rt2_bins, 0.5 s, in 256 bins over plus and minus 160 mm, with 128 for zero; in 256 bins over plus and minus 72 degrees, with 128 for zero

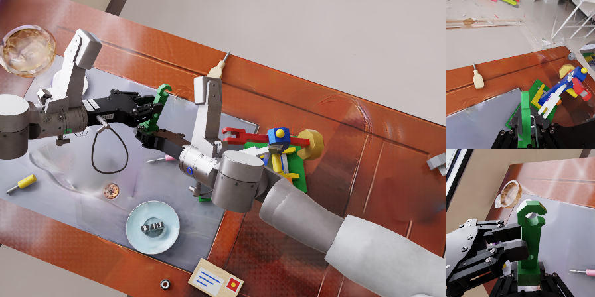R 401 215 206, 25 81 -53, 43 -58 -69, 26. L 439 212 253, 60 -61 -52, -46 -80 39, 22. Camera 149 -37 1093, 29 11 -95, 35 -94 0

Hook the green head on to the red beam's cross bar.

0 122 93 163 167 154 105 212 118 137 136 128 128 128 173
